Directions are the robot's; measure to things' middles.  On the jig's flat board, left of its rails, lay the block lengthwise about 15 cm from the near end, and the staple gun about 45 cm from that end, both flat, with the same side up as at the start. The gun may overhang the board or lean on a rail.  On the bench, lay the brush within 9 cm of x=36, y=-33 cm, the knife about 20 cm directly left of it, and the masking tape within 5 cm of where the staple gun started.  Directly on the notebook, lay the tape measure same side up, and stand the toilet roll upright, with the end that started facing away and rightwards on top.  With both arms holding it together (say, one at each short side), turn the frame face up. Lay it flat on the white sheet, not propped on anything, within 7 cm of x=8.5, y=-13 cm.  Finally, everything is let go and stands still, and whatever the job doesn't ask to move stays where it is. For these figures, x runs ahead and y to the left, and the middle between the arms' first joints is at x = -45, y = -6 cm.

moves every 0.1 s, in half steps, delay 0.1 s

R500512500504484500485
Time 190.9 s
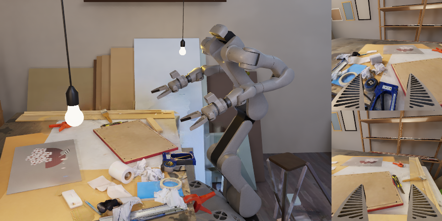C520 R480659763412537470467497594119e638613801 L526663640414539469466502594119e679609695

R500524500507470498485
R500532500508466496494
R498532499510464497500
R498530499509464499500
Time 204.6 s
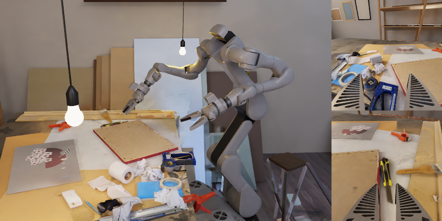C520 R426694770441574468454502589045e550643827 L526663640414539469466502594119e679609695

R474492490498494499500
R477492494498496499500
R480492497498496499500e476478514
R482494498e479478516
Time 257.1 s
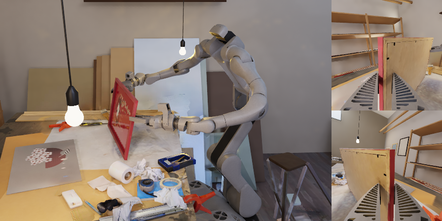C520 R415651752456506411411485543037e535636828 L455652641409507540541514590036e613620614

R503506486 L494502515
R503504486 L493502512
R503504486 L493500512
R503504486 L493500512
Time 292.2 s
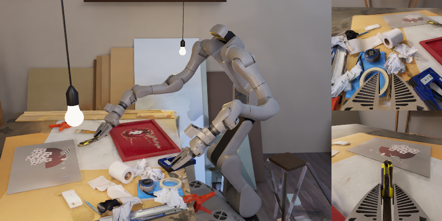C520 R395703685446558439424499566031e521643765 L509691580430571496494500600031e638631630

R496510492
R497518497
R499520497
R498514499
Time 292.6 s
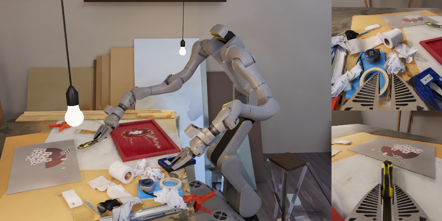C520 R395705683447557437423499564031e520641763 L509691580430571496494500600031e638631630

R498512499
R498508499
R497508501
R496510500
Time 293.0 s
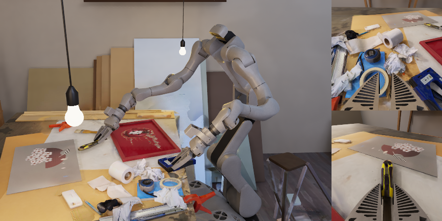C520 R395708682447557437423500564031e520641762 L509691580430571496494500600031e638631630

R496512500
R497508501
R497502501501500503525
R497502501501500503525
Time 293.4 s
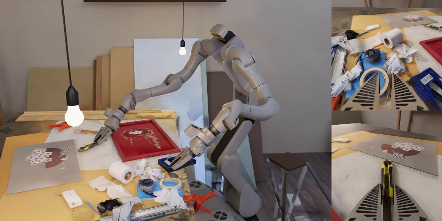C520 R395709682447557437423499564032e519641762 L509691580430571496494500600031e638631630

R497502501502500501522
hold
hold
R502504501
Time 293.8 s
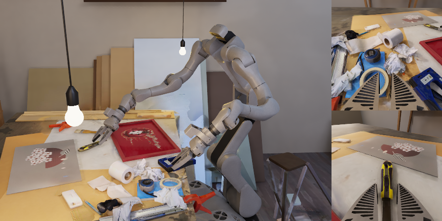C520 R395709682447557438423499564053e519640762 L509691580430571496494500600031e638631630

R502504501
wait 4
R502484505
R505464508
R519438511
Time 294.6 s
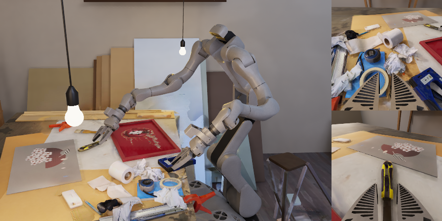C520 R396706682447558438423498564053e521642763 L509691580430571496494500600031e638631630

R531422514
R546440502499502502486
R559464490499504502486
R559480485498504499494
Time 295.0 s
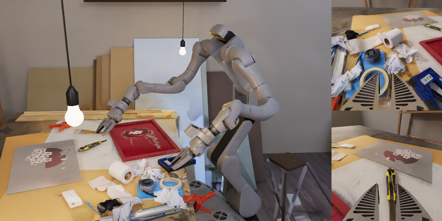C520 R404693682445557439424497565038e528648767 L509691580430571496494500600031e638631630

R561486480498504499500
R565490475497504501500
R568492472
R567494474498504499500
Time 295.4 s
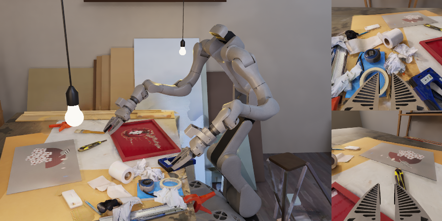C520 R416690678444556439426498567038e539652766 L509691580430571496494500600031e638631630

R565492475
R563492472498502499500
R537496486
R532498488498502499500
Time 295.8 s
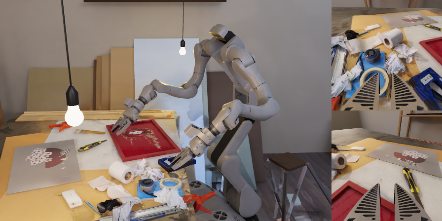C520 R426689673442555440427498568038e547654764 L509691580430571496494500600031e638631630

R529496490
R533496486
R524496492499502502500
R520496492
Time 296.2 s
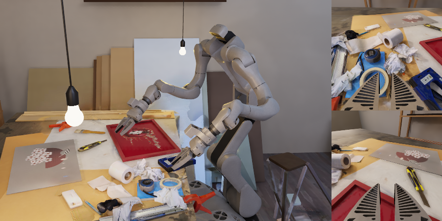C520 R432688671441555441428498570038e552655763 L509691580430571496494500600031e638631630

R516498491
R511496493
R510498495
R512498496
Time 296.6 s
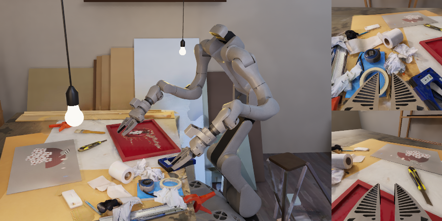C520 R435688670441555441428498570038e555656763 L509691580430571496494500600031e638631630

R512498496
R510498497
R504498500
hold
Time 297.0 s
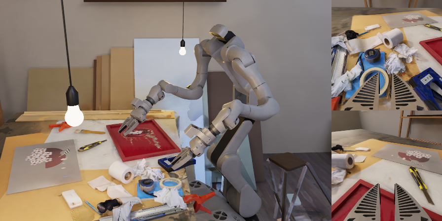C520 R437688669441555441428498570038e556656763 L509691580430571496494500600031e638631630

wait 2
R506502496e510500497
R520510482501502503500e518500496
R544520461e533502497
R568528444500500504500e546502498
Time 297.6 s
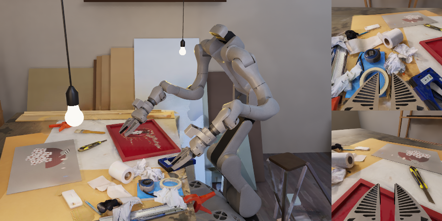C520 R439689667439554442429496571038e559656762 L509691580430571496494500600031e638631630

R587532432500500504500e556500497
R609530425499502504500e565498498
R624524424497504503500e573496499
R635518428495506502500e577492500
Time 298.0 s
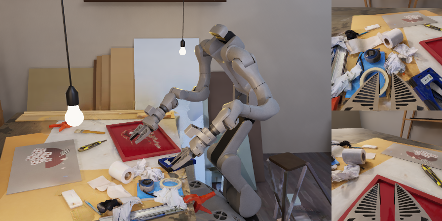C520 R458694654436552444431491571038e571656762 L509691580430571496494500600031e638631630

R643510435493508502500e576488502
R648500446494508500500e575484504
R646494458492510497500e571482505
R635488469491510495500e564480505
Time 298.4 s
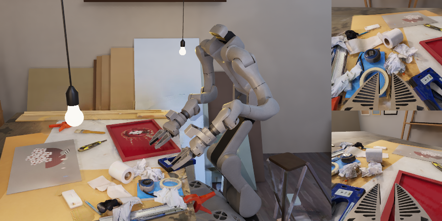C520 R490693640431548446436492576038e587653763 L509691580430571496494500600031e638631630

R620488480494510493500e557480506
R600486490494510493500e547482505
R577488494496506494500e535486504
R546496498497504497500e520492503
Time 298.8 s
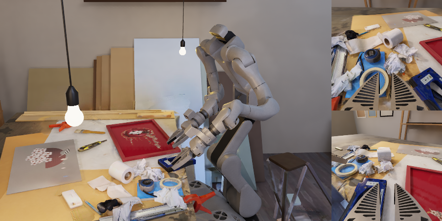C520 R509690638429548449440496580038e596650763 L509691580430571496494500600031e638631630

R520500499e508496501
R507504498
R503502497
R503502497
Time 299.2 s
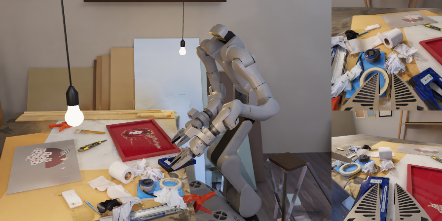C520 R513690638428548450441497581038e598649764 L509691580430571496494500600031e638631630

R503502497
R503502497
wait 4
R486522486
R469544474500498500500
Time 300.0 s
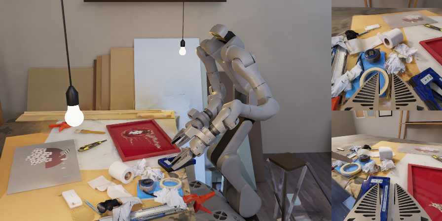C520 R513692636429548449441498581038e597649763 L509691580430571496494500600031e638631630

R466538481
R468536482
R467548479
R471546485
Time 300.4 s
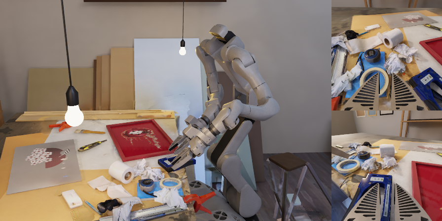C520 R509700633429549448440498580038e594649760 L509691580430571496494500600031e638631630

R481534493
R486524497
R488518498e480508501
R490510498500500500461e484508503
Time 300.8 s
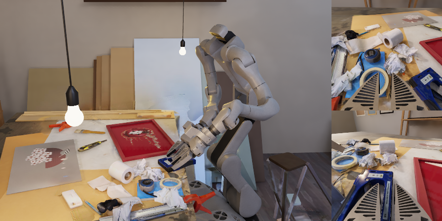C520 R506707631429549449440498580038e590649757 L509691580430571496494500600031e638631630

R491500501499498502461
R495500502500498500479
R495500502500500500479
R496500500500500500479
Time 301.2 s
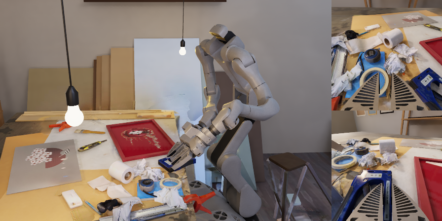C520 R506707631430548448440498580022e589650758 L509691580430571496494500600031e638631630

R496480500
R496462500
R496426500
R497404501
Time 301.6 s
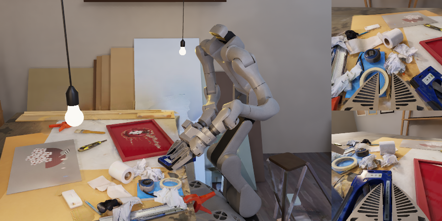C520 R505703631430549448440498580022e589650758 L509691580430571496494500600031e638631630

R499432497
R499472497
R500494500
R498492499
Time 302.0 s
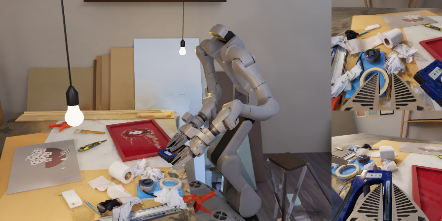C520 R505693631430549448440499580022e590650758 L509691580430571496494500600031e638631630

R498492499
R498492499
R500494500
hold
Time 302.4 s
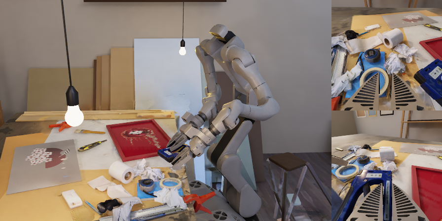C520 R505693631430549448440499580022e590650758 L509691580430571496494500600031e638631630

hold
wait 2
R484500526500502500490
R469500550502506501490
R457506565502508501490
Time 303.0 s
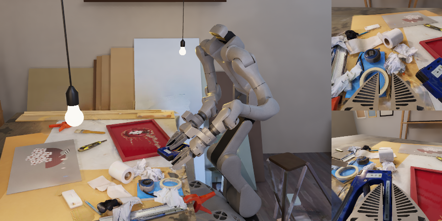C520 R504691633429548448440498580022e591651760 L509691580430571496494500600031e638631630

R470506547
R472506547
R466506558501504498490
R457508570503508499490e508506531
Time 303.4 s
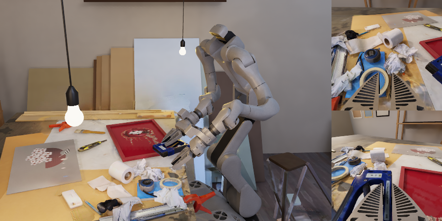C520 R497691644427548451443497582022e591653765 L509691580430571496494500600031e638631630

R475508544
R475506544501504498490
R465506555500504500490
R458506568500506500490
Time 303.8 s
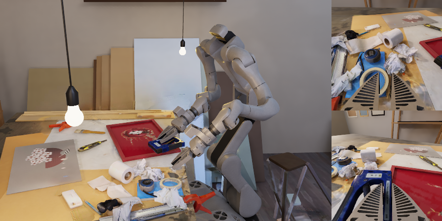C520 R490691654425548454446497584022e591654770 L509691580430571496494500600031e638631630

R475508544
R475506544501504498490
R469506555501504498490e505502521
R461504566501506498490
